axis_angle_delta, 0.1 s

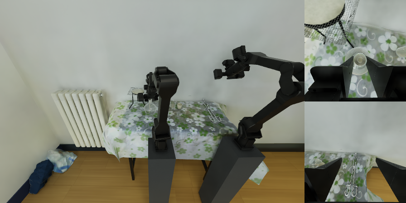R 351 -231 277, 74 0 -67, 1 -100 1, 86. L 340 287 102, 52 11 -85, 19 -98 -1, 24. Camera -411 289 520, 87 -2 -49, -3 -100 0

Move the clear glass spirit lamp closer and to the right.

right position: 0.0 0.0 0.0; gripper: 8.6
left position: 0.0 0.0 1.4; rotation: 0.12 -0.94 0.32 0.9; gripper: 0.0
